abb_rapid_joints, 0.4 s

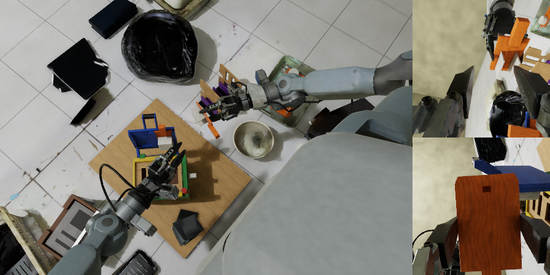R joints -87 18 9 99 128 -32 -38, 362 -206 363, 52 85 -13, -17 -5 -98, 62. L joints -15 -37 97 -110 23 -19 -30, 324 -65 427, 10 -99 -11, -32 7 -95, 42. Camera 123 51 1200, 21 -23 -95, -75 -67 0
T_ROB_R: MoveAbsJ [-86.6,17.7,8.6,98.6,127.7,-32.4,-38.1], vmax, fine, tool0;
T_ROB_R: g_MoveTo 61.9;
T_ROB_L: MoveAbsJ [-15.0,-36.9,96.8,-110.2,22.6,-19.4,-29.6], vmax, fine, tool0;
T_ROB_L: g_MoveTo 41.6;

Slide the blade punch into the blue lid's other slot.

T_ROB_R: MoveAbsJ [-82.7,20.2,4.7,100.7,131.1,-32.0,-36.7], vmax, fine, tool0;
T_ROB_R: g_MoveTo 20.8;
T_ROB_L: MoveAbsJ [-15.0,-37.8,97.1,-108.1,27.9,-20.7,-31.5], vmax, fine, tool0;
